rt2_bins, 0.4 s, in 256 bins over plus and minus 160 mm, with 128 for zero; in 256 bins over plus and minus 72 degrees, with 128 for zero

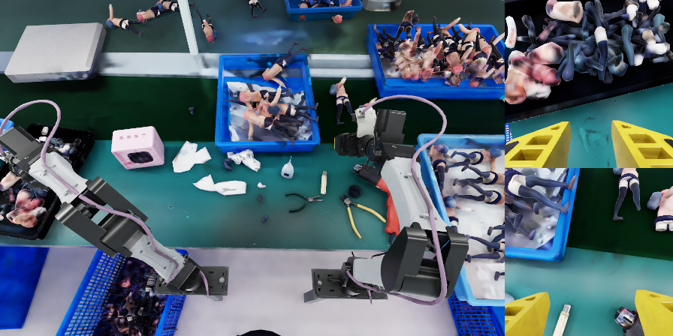R 386 -239 177, 68 13 -72, 18 -98 -1, 67. L 254 643 170, 22 58 -78, 93 -36 0, 31. Camera -96 46 890, 47 2 -88, 2 -100 -1

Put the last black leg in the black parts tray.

1 128 128 128 128 128 128 73 128 128 128 128 128 128 169
